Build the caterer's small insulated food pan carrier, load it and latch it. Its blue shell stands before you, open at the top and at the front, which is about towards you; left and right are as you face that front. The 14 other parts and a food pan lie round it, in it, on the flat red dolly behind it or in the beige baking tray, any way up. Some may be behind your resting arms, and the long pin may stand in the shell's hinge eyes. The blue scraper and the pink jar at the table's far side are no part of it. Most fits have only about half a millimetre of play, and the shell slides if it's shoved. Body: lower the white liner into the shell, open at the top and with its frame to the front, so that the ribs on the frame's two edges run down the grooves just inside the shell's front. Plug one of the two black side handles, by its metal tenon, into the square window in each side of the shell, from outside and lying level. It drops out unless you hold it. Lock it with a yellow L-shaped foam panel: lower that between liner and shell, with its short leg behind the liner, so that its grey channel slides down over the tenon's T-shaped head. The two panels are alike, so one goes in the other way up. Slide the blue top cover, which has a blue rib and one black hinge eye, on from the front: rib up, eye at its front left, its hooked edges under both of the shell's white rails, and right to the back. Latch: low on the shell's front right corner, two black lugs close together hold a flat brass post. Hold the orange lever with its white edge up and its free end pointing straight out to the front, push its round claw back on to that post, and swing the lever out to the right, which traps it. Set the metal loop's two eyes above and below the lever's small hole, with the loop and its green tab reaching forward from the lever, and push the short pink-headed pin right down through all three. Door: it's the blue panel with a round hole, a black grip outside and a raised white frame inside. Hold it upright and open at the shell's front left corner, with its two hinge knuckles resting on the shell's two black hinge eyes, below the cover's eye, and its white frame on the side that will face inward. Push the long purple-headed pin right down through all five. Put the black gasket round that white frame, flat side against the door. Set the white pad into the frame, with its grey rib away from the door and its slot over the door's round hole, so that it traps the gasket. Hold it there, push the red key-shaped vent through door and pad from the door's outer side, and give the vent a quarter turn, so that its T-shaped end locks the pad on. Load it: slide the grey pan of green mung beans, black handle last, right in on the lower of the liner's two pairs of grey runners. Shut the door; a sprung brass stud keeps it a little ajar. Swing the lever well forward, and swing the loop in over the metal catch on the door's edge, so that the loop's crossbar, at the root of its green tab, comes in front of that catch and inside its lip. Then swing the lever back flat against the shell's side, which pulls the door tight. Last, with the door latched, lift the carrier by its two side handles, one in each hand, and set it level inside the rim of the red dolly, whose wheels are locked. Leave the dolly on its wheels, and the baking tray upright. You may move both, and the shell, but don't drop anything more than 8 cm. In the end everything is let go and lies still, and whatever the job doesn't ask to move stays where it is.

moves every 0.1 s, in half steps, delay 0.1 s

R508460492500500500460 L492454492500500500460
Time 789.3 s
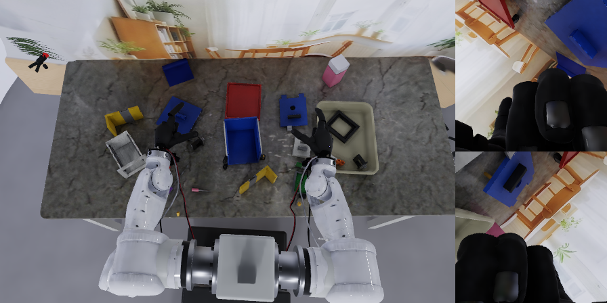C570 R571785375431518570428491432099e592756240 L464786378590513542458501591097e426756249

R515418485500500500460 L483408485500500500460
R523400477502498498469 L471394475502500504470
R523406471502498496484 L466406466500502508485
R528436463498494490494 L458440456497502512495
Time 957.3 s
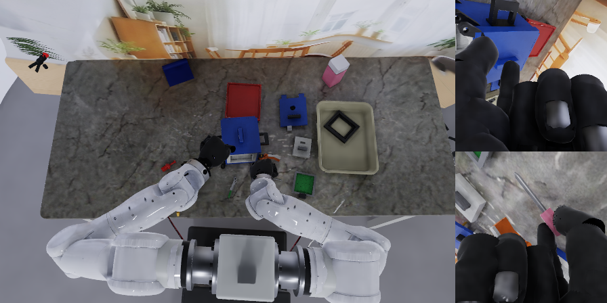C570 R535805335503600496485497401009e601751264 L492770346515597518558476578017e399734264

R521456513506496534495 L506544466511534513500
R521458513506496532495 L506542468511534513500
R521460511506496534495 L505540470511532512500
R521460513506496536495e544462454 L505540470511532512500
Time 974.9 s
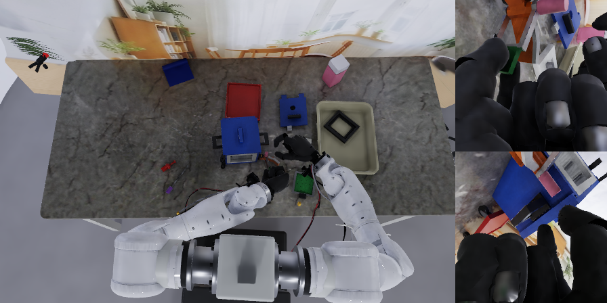C570 R545789356402521493508502400016e609747255 L542808340483585549596502529008e442759271

hold
hold
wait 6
R511506523501502486508 L500476500
R522514545503504472508 L500454500
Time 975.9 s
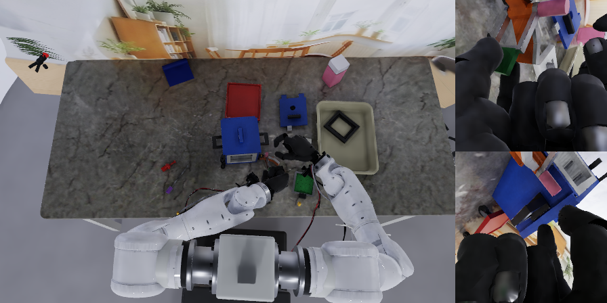C570 R545790356403523493508501400017e609747256 L541808340483585549596503529012e442759271

R529510557504504466500 L502440502
R529512555502504466500 L502440504
R527512555502504466500 L502462504
R527512555502504466500 L502484504
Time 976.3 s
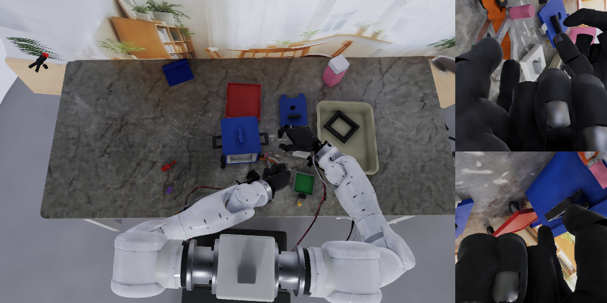C570 R551793366411546496505501400022e610745261 L542799340483585549596503529012e441759272

R527512555502504466500 L500496502
R527512555502504466500 L500496502
R525510555502504466500 L500496502
R525510555502504466500
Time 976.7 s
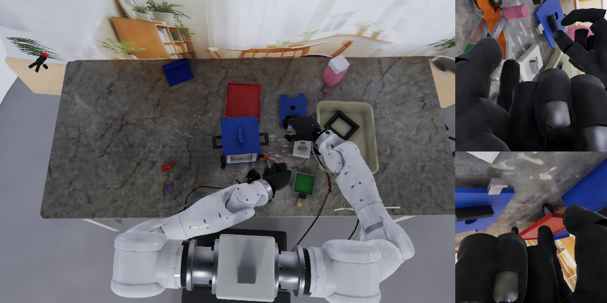C570 R557796377426567499503502400022e610743268 L542798340483585549596502529012e441759272

R523512555502502468500
R523512555502502468500
R514506535501502480500
R512504531501502484500
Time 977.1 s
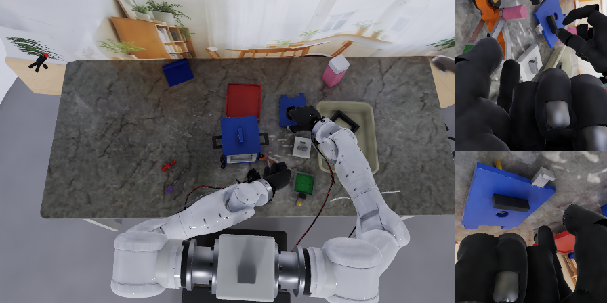C570 R562799387443582502501503400022e608742276 L542797340483585549596502529012e441759272

R518512533501504478500
R514508533501504480500
R505502520502500490500
R505504516502500490500
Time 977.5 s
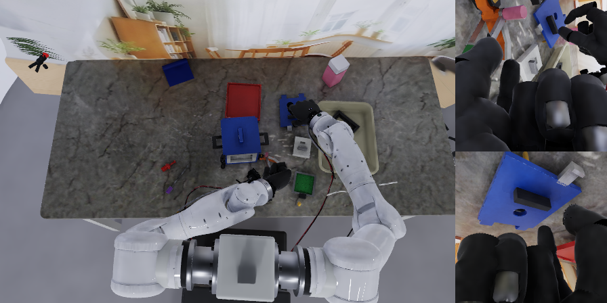C570 R565800393454589503500504400022e606741281 L542797340483585549596502529012e441759272

R509506518501502488500
R505504518500502490500
R507504516500502490500
R507504516500500492500
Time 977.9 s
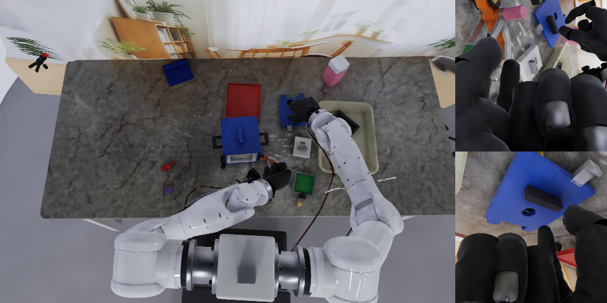C570 R566801396460592504499504400022e604740284 L542797340483585549596502529012e441759272

R505504514500500492500
R507504514502502490500
R502502510502502494500
R500502504
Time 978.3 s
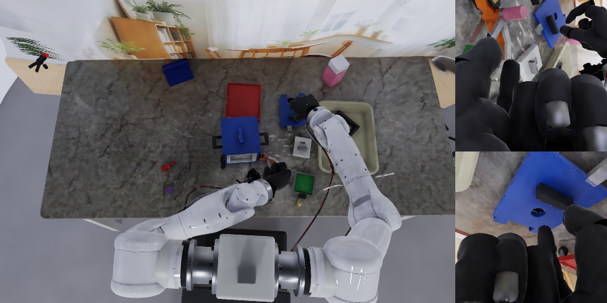C570 R567802398466594505499505400022e603740286 L542797340483585549596502529012e441759272

hold
hold
hold
R502516504500500498490
R506528504500500498490
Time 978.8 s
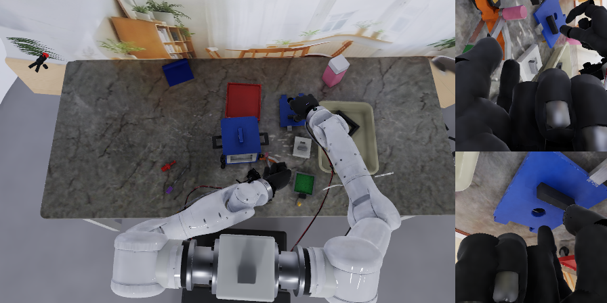C570 R568803399466594505499505400021e603740286 L542797340483585549596502529012e441759272

R504530500
R504522500
R502516502
R502514502
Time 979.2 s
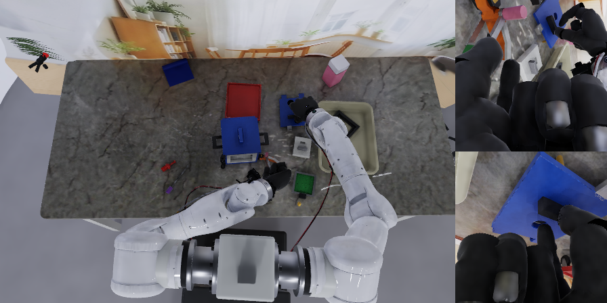C570 R569808399467594505499505400015e601741287 L542797340483585549596502529012e441759272

R502516500
R502516500
R502516500
R500510500
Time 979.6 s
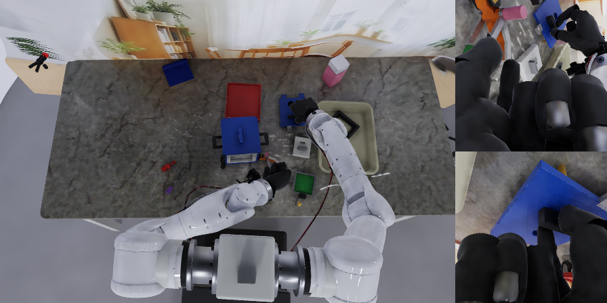C570 R569811399467594505499505400015e600741288 L542797340483585549596502529012e441759272

R500504500
R500504498
R500504498
R500504498
R500504496
R500504496
R500504498
R500504498
R500504498
hold
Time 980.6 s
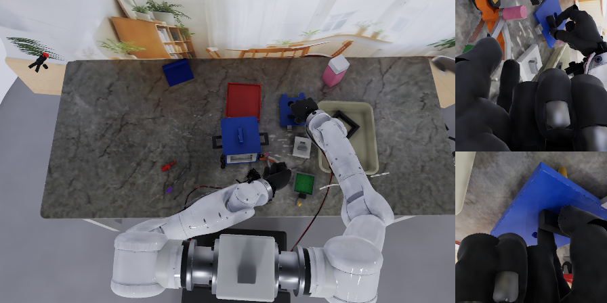C570 R569811400467594505499505400015e599741289 L542797340483585549596502529012e441759272

hold
R500502498498500500486
R500502498500500500486
R502498502500500500495
R502498500500500500495
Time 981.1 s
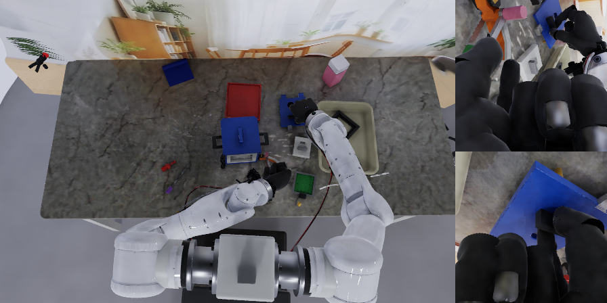C570 R569812399467594505499505400009e599741289 L542797340483585549596502529012e440759272

R502498500500500500495
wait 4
L476488505495500486510
L450476510489500473510
L433470517489498471505
L435470517491500470500
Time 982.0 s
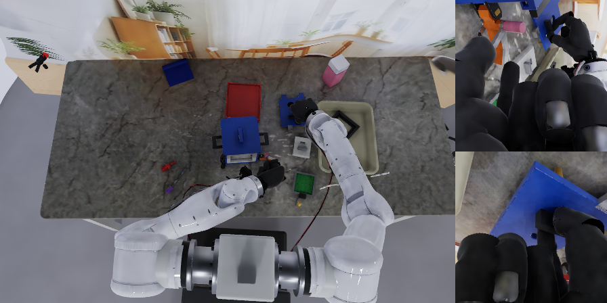C570 R569811399467594505499505400009e599741289 L536794341495589545595491529020e433757271

L437470517490500468500
L435472517488498469500
R500472500 L435472517489498471500
R502442500 L435474517489498471500
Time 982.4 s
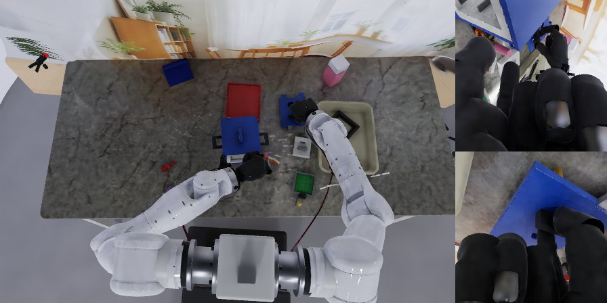C570 R569811399467594504499504400009e600741288 L524787344517592537591471530020e419752267

R490426496498498506495 L445474517491498472500
R478424491494498510495 L453478518491498474500
R465434480489496515495 L467478522489500475500
R457440472485494517495 L475476527491500474500
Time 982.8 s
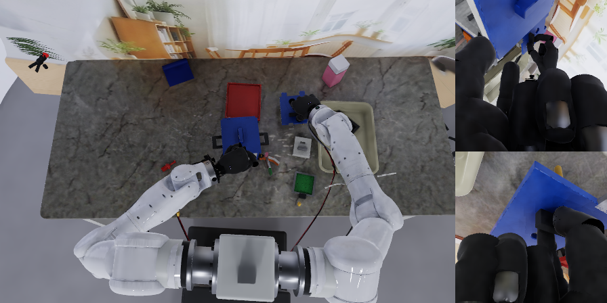C570 R567799396463593498499498400009e604739286 L514781348536588529583455533020e412747264

R465454478489494515495 L485480523493498480500
R465454478489494515495 L489480525493498480500
R462450470485494517495 L495476524493500474500
R465452478489494515495 L495480522493500480500
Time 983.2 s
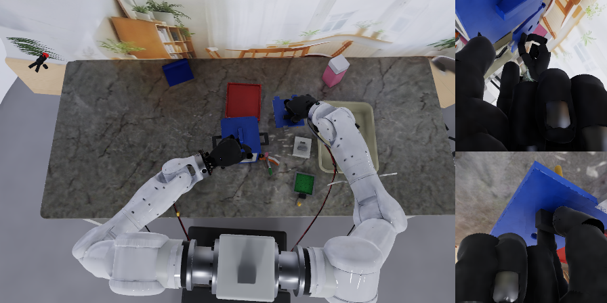C570 R560791389453587485504485401009e606738285 L512776352551582524574443536020e411747265

R465454480489496515495 L495482522493498482500
R459448474485496517495 L497476524491500476500
R463450480489496515495 L497480522493500480500
R465450480489494515495 L495480524493498480500
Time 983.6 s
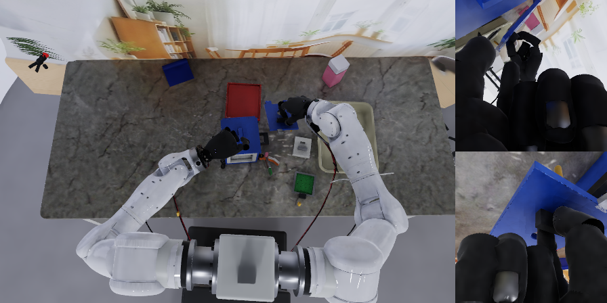C570 R552783382444579473509474404009e607737285 L511771356564575519565435540020e413748266

R459448472485494517495 L495476524491500476500
R463452480489496515495 L495482522493500480500
R463452478487496517495 L497480522493498480500
R459448472485496519495 L497476522491500476500
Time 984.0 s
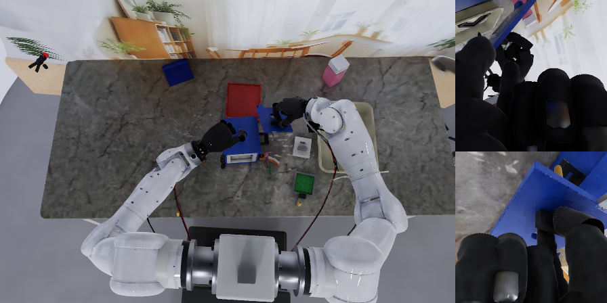C570 R545775376437568462516464408008e606737286 L510767361574565515554428544020e416750268

R463454480489496515495 L497480520493500480500
R469460483491496512495 L497486520495498484500
R471464483491496512495 L501486514495500484500
R473466487492496510495 L501488512495500486500
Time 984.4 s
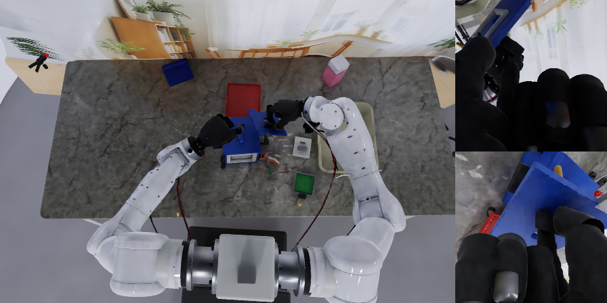C570 R539768370432557453523456413008e605737287 L509763364583555512544424548020e419751270

R477470489494498508495 L501490512496500490500
R482474493496498508495 L502494510498500492500
R486480495498498506495 L502494506498500494500
R492488500 L504496506496500490500
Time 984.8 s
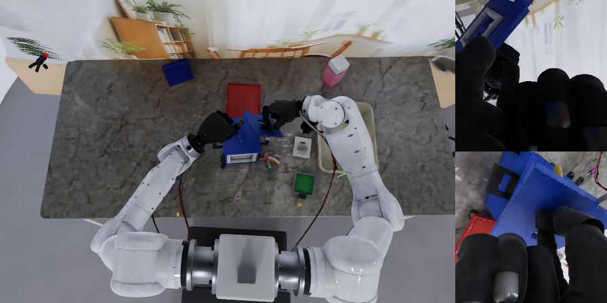C570 R535763367430551449527453416008e605737287 L510761366586549510538422550020e421752271

R494490504 L508494508495500488500
R496492504 L512494509495500486500
R496492504 L512494509495500486500
R496492504 L512496507495500486500
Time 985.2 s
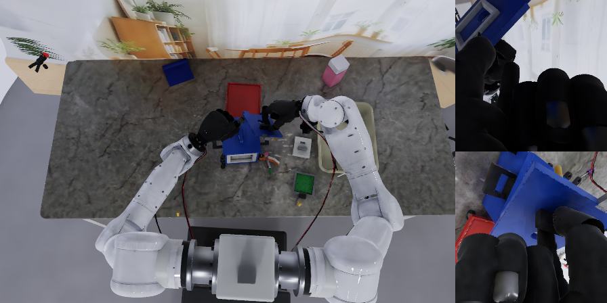C570 R535763367430550449527453416008e605738288 L511759368590542509531421552020e424753272

R496492504 L508498504498500492500
R498494502 L504502500
R498496502
hold
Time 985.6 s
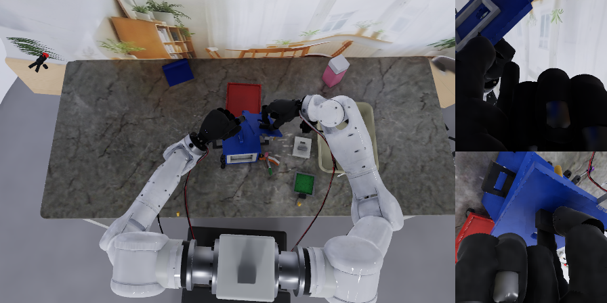C570 R535762367430550449527453416008e604737288 L512759368592538509528420553020e426754272

hold
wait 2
L518504499500498502491
L530508501502496504491
L532508498502498504500
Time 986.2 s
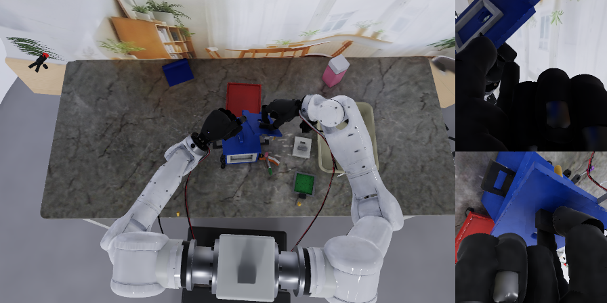C570 R535762367430550449527453416008e604737288 L514759369592539510528420553017e427755272

L524506501502498504500
L518506501
L514506501
L512506503
